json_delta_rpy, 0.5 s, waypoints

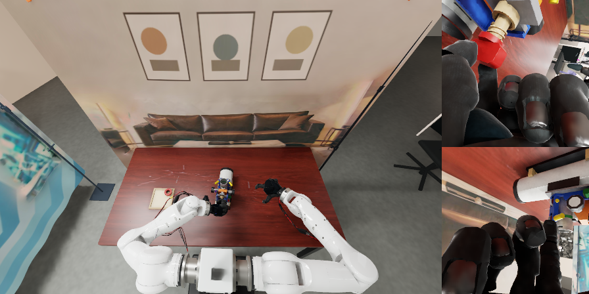R 413 -246 248, -13 39 -91, -94 -34 -1, 73, tips -77 -109 163, -51 -199 171, -30 -151 102, -14 -149 95, -2 -130 70. L 363 2 178, 49 -3 -87, -2 -100 3, 9, tips -16 145 196, -5 153 183, -1 133 118, 2 131 100, 14 126 83. Camera -71 -30 1282, 63 4 -77, 4 -100 -2

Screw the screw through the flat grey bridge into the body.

{"right": {"position": {"x": -0.5, "y": 0.5, "z": 0.2}, "rotation": {"roll": 0.3, "pitch": 0.0, "yaw": 0.1}, "grip": 0.78, "thumb": {"thumb_x": 0.6, "thumb_y": -0.5, "thumb_z": 0.2}, "index": {"index_x": 0.6, "index_y": 0.6, "index_z": 0.0}, "little": {"little_x": -0.1, "little_y": 0.0, "little_z": -0.2}}, "left": {"position": {"x": 11.9, "y": -1.4, "z": -0.6}, "rotation": {"roll": -0.5, "pitch": 0.1, "yaw": 0.0}, "grip": 0.01, "thumb": {"thumb_x": -0.2, "thumb_y": 0.0, "thumb_z": 0.0}, "index": {"index_x": 0.0, "index_y": 0.1, "index_z": 0.1}, "ring": {"ring_x": -0.1, "ring_y": 0.0, "ring_z": -0.1}, "little": {"little_x": 0.1, "little_y": -0.1, "little_z": 0.2}}}
